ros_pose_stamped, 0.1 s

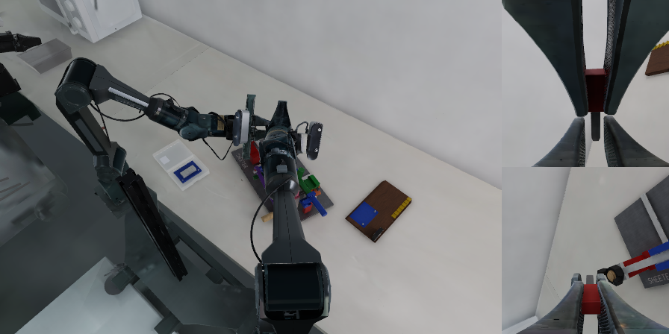R 312 -39 283, 66 44 -61, -50 -34 -79, 11. L 327 -13 264, 72 -67 -17, -51 -35 -78, 15. Camera -153 -356 907, 44 39 -81, 67 -75 0
right_pose: {position: {x: 0.3125, y: -0.0391, z: 0.2830}, orientation: {x: -0.792, y: 0.420, z: -0.209, w: 0.390}}
right_gripper: {position: 0.0111}
left_pose: {position: {x: 0.3270, y: -0.0128, z: 0.2639}, orientation: {x: -0.513, y: 0.565, z: -0.644, w: 0.054}}
left_gripper: {position: 0.0154}

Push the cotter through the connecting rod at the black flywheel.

right_pose: {position: {x: 0.3126, y: -0.0389, z: 0.2832}, orientation: {x: -0.792, y: 0.420, z: -0.209, w: 0.391}}
right_gripper: {position: 0.0000}
left_pose: {position: {x: 0.3181, y: -0.0054, z: 0.2648}, orientation: {x: -0.509, y: 0.569, z: -0.644, w: 0.055}}
left_gripper: {position: 0.0558}
